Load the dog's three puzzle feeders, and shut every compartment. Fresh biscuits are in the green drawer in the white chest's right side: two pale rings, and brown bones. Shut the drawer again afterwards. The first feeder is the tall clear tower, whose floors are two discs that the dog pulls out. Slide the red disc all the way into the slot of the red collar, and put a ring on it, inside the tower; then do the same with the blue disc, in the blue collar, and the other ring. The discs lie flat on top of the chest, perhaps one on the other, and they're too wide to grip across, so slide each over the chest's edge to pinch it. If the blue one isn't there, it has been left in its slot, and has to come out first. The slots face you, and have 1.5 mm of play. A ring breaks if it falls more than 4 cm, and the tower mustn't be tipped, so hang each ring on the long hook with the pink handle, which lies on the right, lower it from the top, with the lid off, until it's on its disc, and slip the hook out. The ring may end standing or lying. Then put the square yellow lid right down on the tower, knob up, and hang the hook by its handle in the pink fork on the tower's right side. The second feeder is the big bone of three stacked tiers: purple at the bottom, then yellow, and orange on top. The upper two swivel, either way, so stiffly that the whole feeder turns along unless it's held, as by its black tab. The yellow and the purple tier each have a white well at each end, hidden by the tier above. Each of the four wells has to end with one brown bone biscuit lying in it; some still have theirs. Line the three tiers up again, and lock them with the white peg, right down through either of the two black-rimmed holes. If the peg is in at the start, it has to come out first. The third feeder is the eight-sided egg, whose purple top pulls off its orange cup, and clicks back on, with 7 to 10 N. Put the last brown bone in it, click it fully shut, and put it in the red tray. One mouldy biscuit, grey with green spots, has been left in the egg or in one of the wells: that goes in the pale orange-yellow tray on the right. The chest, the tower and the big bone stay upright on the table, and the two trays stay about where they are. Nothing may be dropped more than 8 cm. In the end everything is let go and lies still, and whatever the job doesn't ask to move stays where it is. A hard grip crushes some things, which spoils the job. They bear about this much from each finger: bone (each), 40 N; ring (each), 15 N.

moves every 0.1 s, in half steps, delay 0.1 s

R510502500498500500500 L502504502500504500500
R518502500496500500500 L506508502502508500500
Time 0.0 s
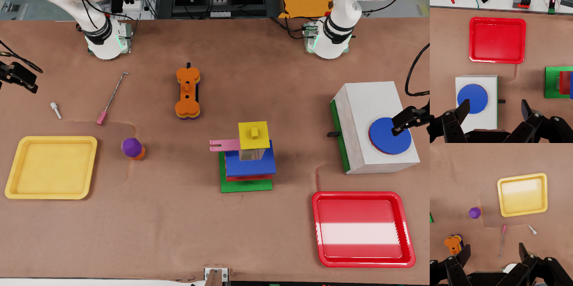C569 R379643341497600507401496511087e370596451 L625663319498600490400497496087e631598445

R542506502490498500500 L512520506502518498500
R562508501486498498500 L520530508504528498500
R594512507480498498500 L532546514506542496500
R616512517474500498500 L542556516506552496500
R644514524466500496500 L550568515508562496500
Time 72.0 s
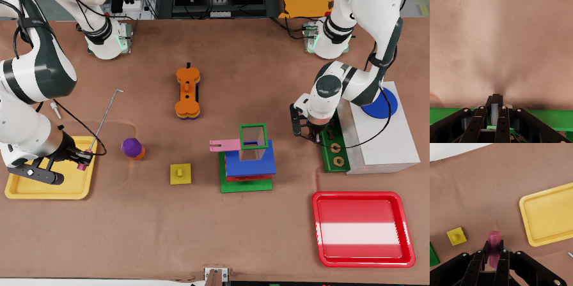C569 R401691309500600501403500525022e367611423 L596758356517599498497502600015e614606432

L454500503
L458500502
L462500502
L464500502
L464500502
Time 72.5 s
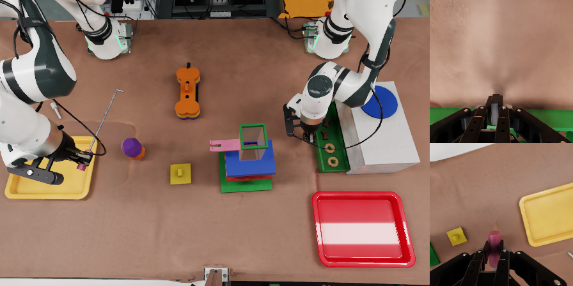C569 R401691308500600500403500525022e367611423 L591758356517598498497502600015e612606432

L464500502
L462500502
L466500502
L472500504
L478500504
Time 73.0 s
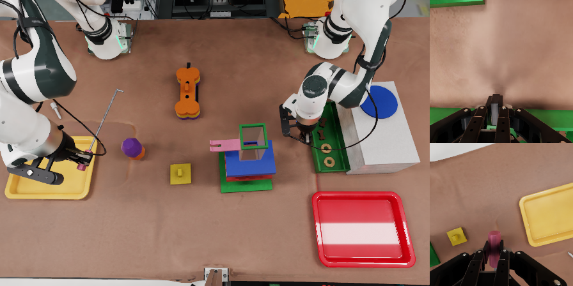C569 R401691308500600501403500525022e367611423 L588758356517598498497502600015e611607432

L482500504
L482500504
L482500504
L484500504
L490500504
L496500504
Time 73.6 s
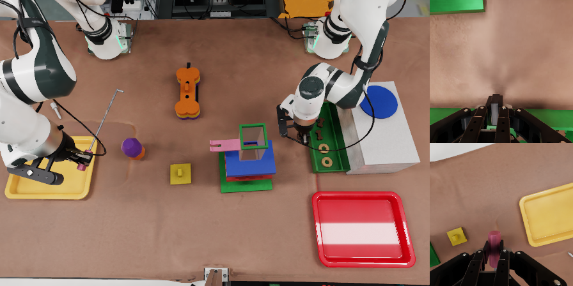C569 R401691308500600501403500525022e367611423 L585758356517598500496501600015e610607431

L502502504
L504502504
L504502504
L504502504
L504500504
L504502504
L504502504
L504502504
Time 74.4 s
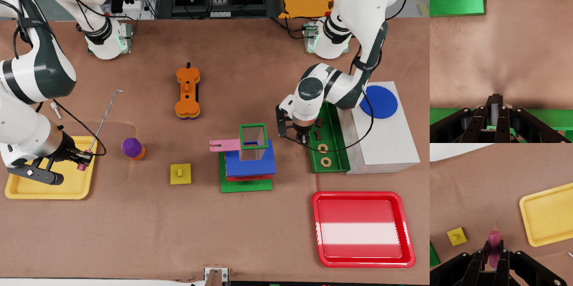C569 R402691308500600501403500525022e367611423 L585758356517599500496501600015e610608431

L504500504502500498540
L504500504502500498540
L504500504502500498540
L502498498498500500532
L502496492498500502519
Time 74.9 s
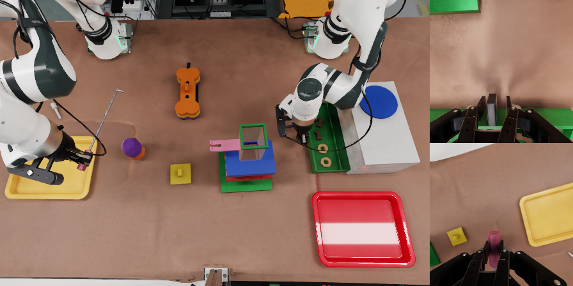C569 R402691308500600501403500525022e367611423 L586758357518598502497499600052e610608431

L502496492496500502506
L502496492
L502496492
L502496492
L504496496
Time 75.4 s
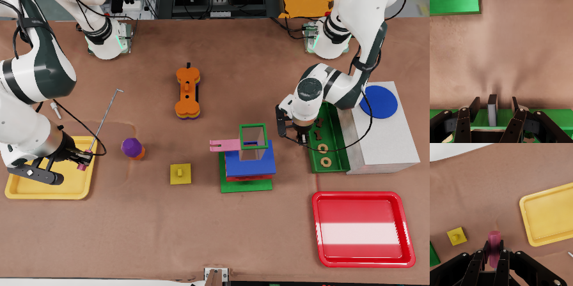C569 R402691309500600501403500525022e367611423 L585758357517598501497500600058e610608431

L504496498
L502498500
hold
L502482504
L502468504
L504438504500498498500
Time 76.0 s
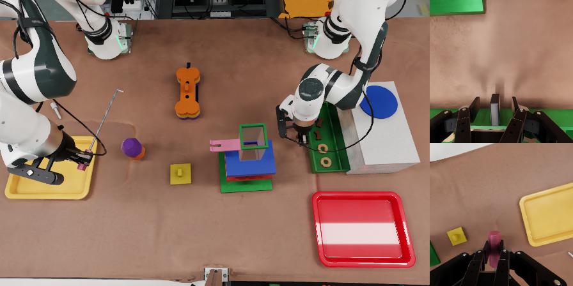C569 R402691309500600501403500525022e367611423 L585758356517599500496500600058e611607432

L506410504
L522404498498480502500
L536408488496464506500
L550434481494446512500
L560460479496434514500
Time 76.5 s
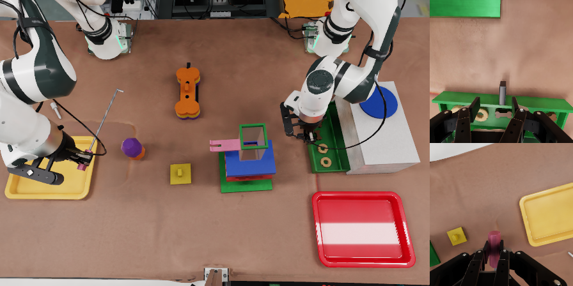C569 R402691309500600501403500525022e367611423 L590743351513599499480504598058e616603437

L560480479496430514500
L556488477496428514500
L548494475496430514500
L542494474496432516500
L538506474498440514500
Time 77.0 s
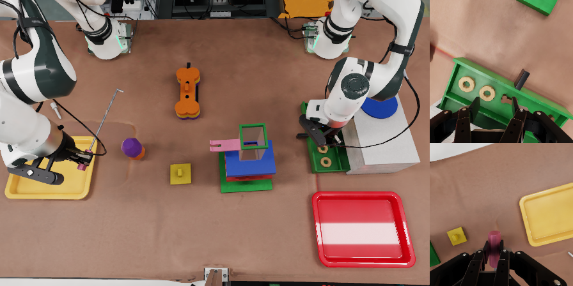C569 R402691309500600501403500525022e367611423 L602742346505600500441503581058e620602437

L534518476500448512500
L522540482500466508500
L512562488500478504500
L500558492502488502500
L494544496502492500500
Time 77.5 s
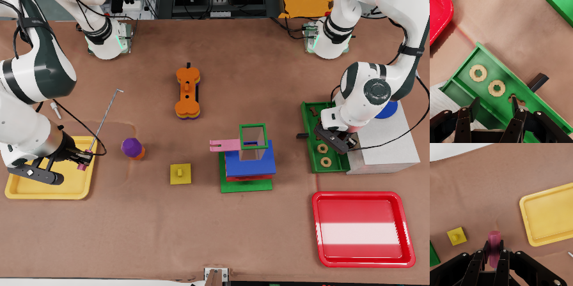C569 R402691309500600501403500525022e367611423 L608746344500600499429501570058e621603435

L490526494502494500500
L488512492
L486506492
L486504492
L488504492
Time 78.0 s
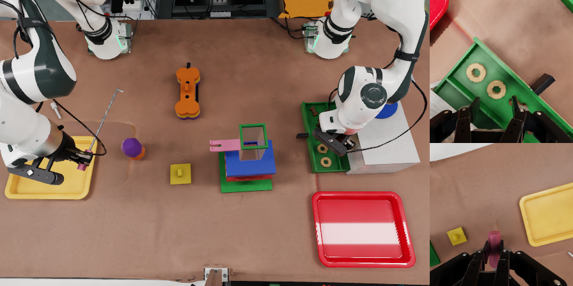C569 R402691309500600501403500525022e367611423 L608749345500600500428500569058e620604433

L490506492
L494506494
L498506496
L500504498
hold
